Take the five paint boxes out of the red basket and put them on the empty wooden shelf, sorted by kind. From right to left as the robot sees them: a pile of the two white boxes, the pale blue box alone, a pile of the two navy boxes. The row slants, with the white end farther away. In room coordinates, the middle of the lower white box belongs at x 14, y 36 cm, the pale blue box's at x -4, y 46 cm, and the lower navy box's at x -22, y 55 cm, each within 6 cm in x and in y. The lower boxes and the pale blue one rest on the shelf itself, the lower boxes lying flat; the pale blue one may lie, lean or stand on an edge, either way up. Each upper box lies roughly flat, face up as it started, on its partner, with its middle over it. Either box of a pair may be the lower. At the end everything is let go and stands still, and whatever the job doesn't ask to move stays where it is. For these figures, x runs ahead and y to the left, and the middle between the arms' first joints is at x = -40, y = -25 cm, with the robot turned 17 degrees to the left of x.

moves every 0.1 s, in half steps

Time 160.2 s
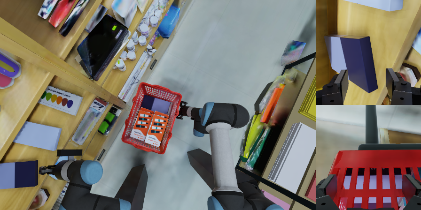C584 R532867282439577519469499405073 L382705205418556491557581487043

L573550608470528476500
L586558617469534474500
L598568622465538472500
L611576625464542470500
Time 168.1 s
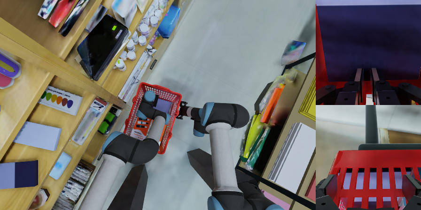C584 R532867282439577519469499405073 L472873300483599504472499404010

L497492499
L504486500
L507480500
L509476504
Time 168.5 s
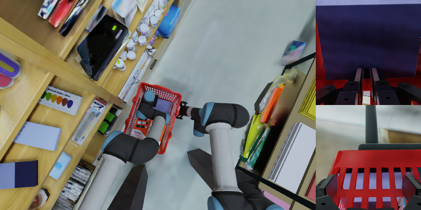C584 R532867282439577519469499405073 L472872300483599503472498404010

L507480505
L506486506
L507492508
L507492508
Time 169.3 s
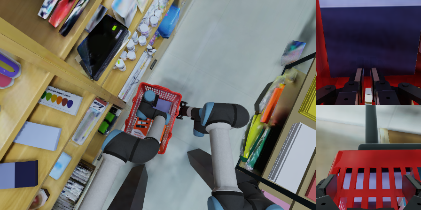C584 R532867282439577519469499405073 L473870300483599504472499404010

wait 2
L498492501
L493476504503502505500
L490468503504502507500
L492478502503502505500
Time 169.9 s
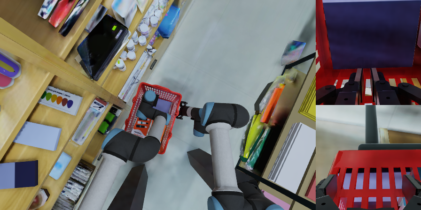C584 R532867282439577519469499405073 L472866301481598505472500404010

L497492499
hold
hold
hold
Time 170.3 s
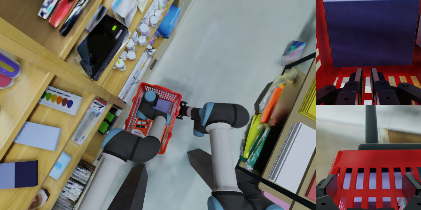C584 R532867282439577519469499405073 L472866301481598505471500404010

hold
L500512500
L501520502
L501530502
L498532497500498500500
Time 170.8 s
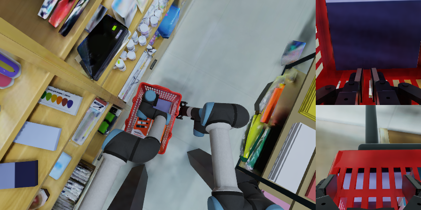C584 R532867282439577519469499405073 L472868302481598506472500404010

L499534494
L498534492
L499526491
L500518488496500500500
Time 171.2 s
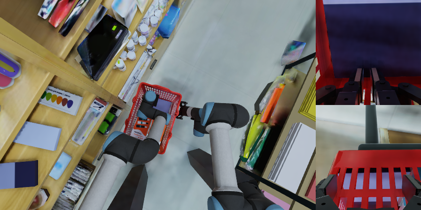C584 R532867282439577519469499405073 L472872302481598506472501404010

L499512487
L499512487
L499512487496500500500
L498512485
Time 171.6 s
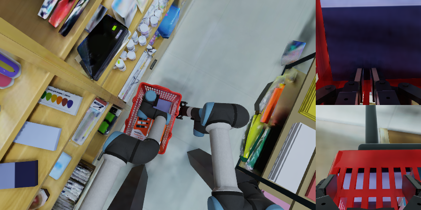C584 R532867282439577519469499405073 L473872301481598504472499404010

L503512485496498498500
L505512485
L510508490498500497500
L508508491498502497500
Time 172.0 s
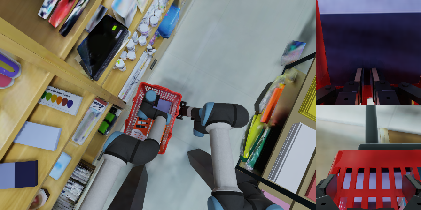C584 R532867282439577519469499405073 L474873300483599503472499404010

L508508491500502496500
L509506492501502495500
L509506492
L512506493500502496500
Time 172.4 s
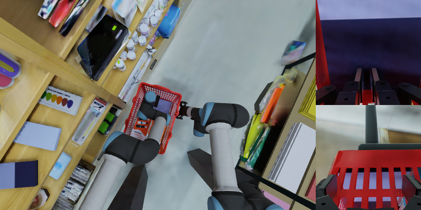C584 R532867282439577519469499405073 L476873300486599505471500404010

L513506495
L512506493500502496500
L509506492500502496500
L508508491
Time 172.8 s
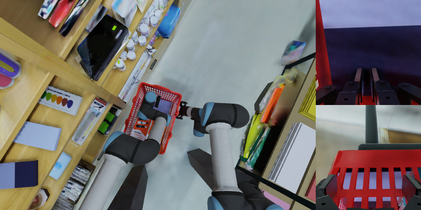C584 R532867282439577519469499405073 L478873300489599505470502404010

L510506494498502497500
L511506491498502497500
L512506489497500495500
L509506488
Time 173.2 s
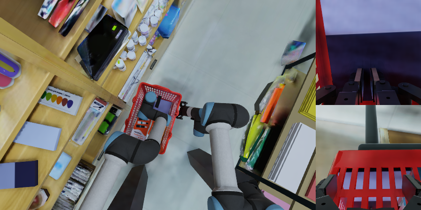C584 R532867282439577519469499405073 L480873299491600505470502405010

L511506491497500495500
L511506491
L511500496500500496500
L503494498503500498500
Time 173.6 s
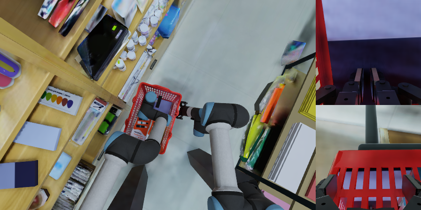C584 R532867282439577519469499405073 L482873299494600504470502405010

L490494499504498514500
L479496496503498529500
L481498495502498527500
L483494498500498512500
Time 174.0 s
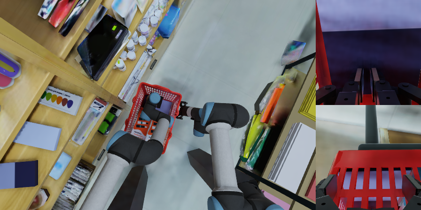C584 R532867282439577519469499405073 L479872299481598506471500404010

L483488503
L478484506
L478484506
L476484507500500500495
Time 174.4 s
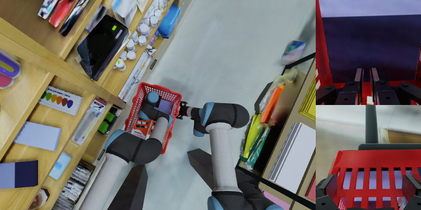C584 R532867282439577519469499405073 L476870300481598506471500404010

L476484507500500500495
L476482507500500500495
L476482507
L484488505
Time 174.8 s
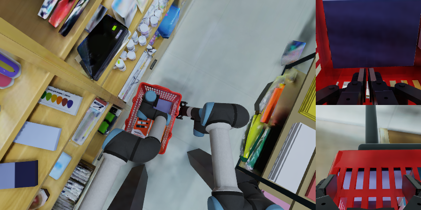C584 R532867282439577519469499405073 L472867301481598506471500404004

L492496502
hold
hold
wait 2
L499510498500500500514
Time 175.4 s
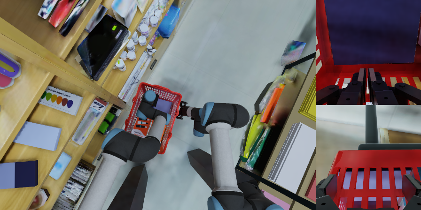C584 R532867282439577519469499405073 L472866301481598506471500404005

L500520500
L502526499500498500505
L501528497500498500494
L499530494500498500492
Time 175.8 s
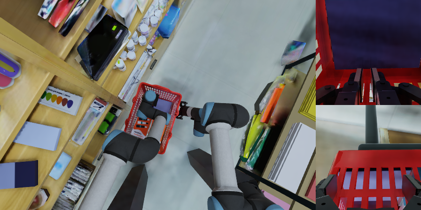C584 R532867282439577519469499405073 L472870302481598506472501404010

L499532494
L499524491
L500516488497500499500
L501510486
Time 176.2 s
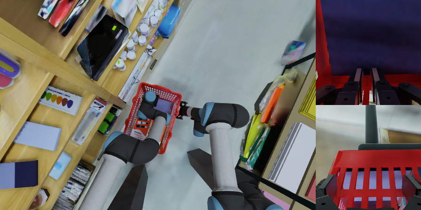C584 R532867282439577519469499405073 L472873301481598506472501404010

L502510487496500500500
L500510488
L501510490496500500500
L505508488
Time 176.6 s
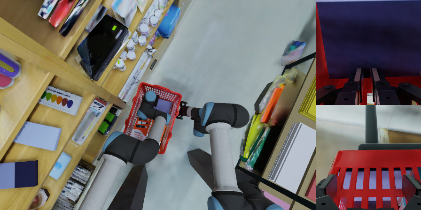C584 R532867282439577519469499405073 L473873301481598504472499404010

L509508488496500498500
L510508490498500497500
L513506490499502494500
L511506491501502495500
